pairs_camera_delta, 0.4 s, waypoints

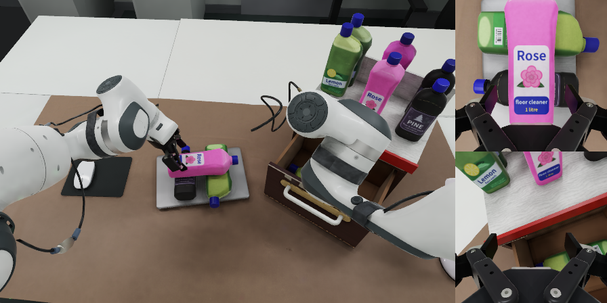R 271 -82 831, 41 -5 91, 59 78 -22, 88. L -135 21 979, 40 51 76, 11 80 -59, 88. Camera 924, -1 -60 -80

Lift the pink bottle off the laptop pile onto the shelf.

R: position x=-168 y=+9 z=+49 rotation rx=-13.6 ry=-14.2 rz=+19.3 | L: rotation rx=+0.0 ry=-0.1 rz=+0.0
